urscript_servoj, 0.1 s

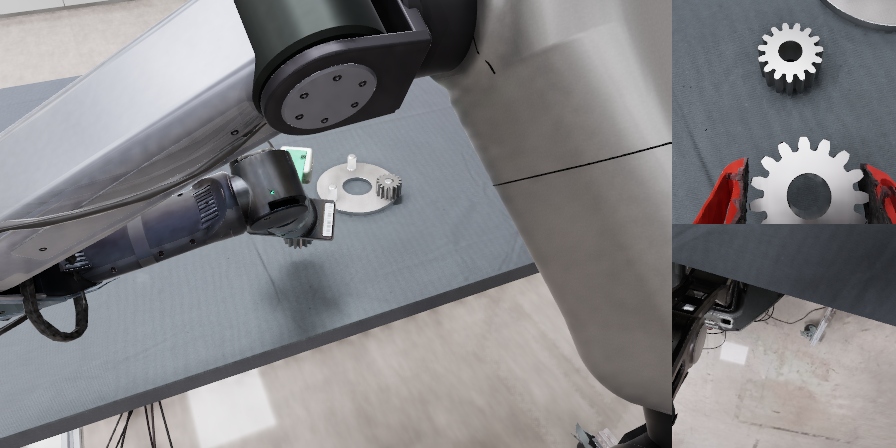R joints 33 123 -25 9 -89 84, 153 -243 183, -33 1 -94, 26 -96 -10, 98. L joints 20 122 -22 100 82 -65, 226 177 69, 56 -32 -76, -51 -86 -1, 42. Camera -320 362 579, 69 -30 -66, -41 -91 0
servoj([0.5687, 2.1527, -0.4292, 0.1576, -1.5514, 1.4591]) # right
rq_move(1) # right
servoj([0.3563, 2.1378, -0.3871, 1.7375, 1.4260, -1.1358]) # left
rq_move(146) # left

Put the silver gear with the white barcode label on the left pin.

servoj([0.3523, 2.1367, -0.3833, 1.7401, 1.4161, -1.1330]) # left
rq_move(255) # left
